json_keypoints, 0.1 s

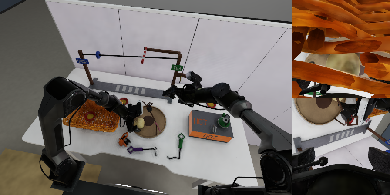R 335 -93 244, 36 64 -67, -23 76 60, 100. L 291 66 31, 12 -50 -86, 97 25 -1, 90. Camera -95 -26 758, 62 8 -78, 17 -98 3
{"right": {"points": [291.7, -170.0, 325.1, 349.1, -138.5, 208.1, 321.3, -47.1, 280.3]}, "left": {"points": [276.6, 126.1, 133.8, 344.3, 79.7, 30.3, 237.5, 52.5, 31.4]}}

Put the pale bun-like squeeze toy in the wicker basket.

{"left": {"points": [281.0, 119.4, 131.0, 348.7, 70.7, 28.9, 242.5, 45.4, 28.9]}}
